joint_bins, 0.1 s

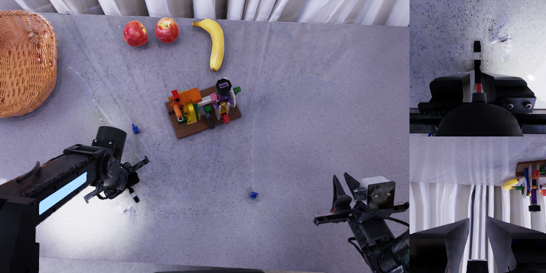R joints -26 34 12 -5 -28 -15, 259 -287 190, 91 9 -41, -10 99 0, 21. L joints -10 113 53 -30 2 -41, 295 199 13, 0 -2 -100, -53 85 -2, 11. Camera 156 -5 766, 34 -1 -94, -3 -100 0

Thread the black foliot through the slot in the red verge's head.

128 128 128 128 128 128 60 128 120 131 115 131 134 0
